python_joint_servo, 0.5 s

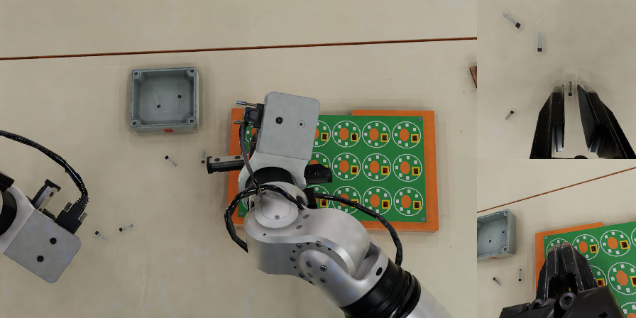R joints -48 -5 31 7 63 46 -61, 365 15 53, 76 9 -64, 11 -99 -1, 1. L joints -72 76 -92 29 -7 -37 -59, 256 258 22, -7 -16 -99, -84 55 -3, 14. Camera 163 -12 690, 26 9 -96, 1 -100 -8
right.servo_j([-0.835, -0.082, 0.549, 0.119, 1.103, 0.794, -1.063])
right.gripper.move(0.001)
left.servo_j([-1.259, 1.324, -1.598, 0.510, -0.114, -0.654, -1.031])
left.gripper.move(0.014)

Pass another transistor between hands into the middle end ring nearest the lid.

right.servo_j([-0.825, -0.087, 0.563, 0.126, 1.088, 0.779, -1.043])
right.gripper.move(0.000)
left.servo_j([-1.226, 1.297, -1.610, 0.553, -0.094, -0.665, -0.997])
